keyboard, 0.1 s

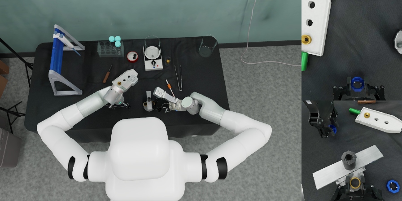R 17 1178 412, -72 64 28, 36 0 93, 22. L -151 1185 413, 9 98 18, 80 4 -60, 27. Camera 1229, 0 94 34, 100 0 0

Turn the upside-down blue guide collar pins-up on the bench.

R> x6 L> a9 f3 s8 k6 e2 j3 x11
